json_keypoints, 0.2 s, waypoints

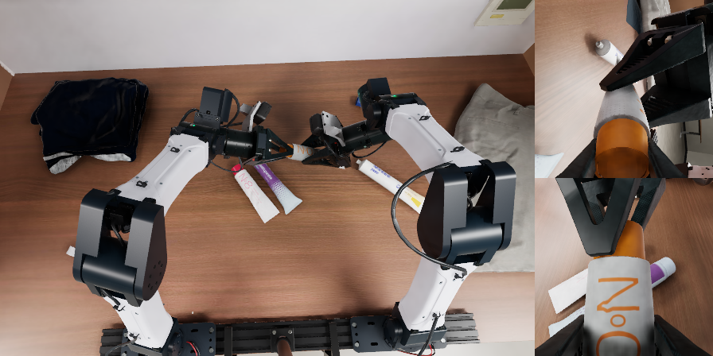R 387 -72 137, -5 87 -49, 100 2 -7, 37. L 383 -20 155, -1 -91 -41, -21 -40 89, 28. Camera 72 27 796, 36 -1 -93, -4 -100 -1
{"right": {"points": [392.9, -176.2, 195.9, 358.5, -72.2, 139.2, 415.4, -71.3, 135.1]}, "left": {"points": [383.8, 89.5, 204.7, 377.4, -29.5, 176.5, 387.7, -10.1, 133.6]}}

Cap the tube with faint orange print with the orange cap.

{"right": {"points": [392.3, -169.4, 197.5, 365.3, -64.0, 143.4, 403.0, -62.6, 140.6]}, "left": {"points": [382.9, 90.4, 204.5, 372.9, -26.5, 173.1, 389.3, -13.8, 142.5]}}
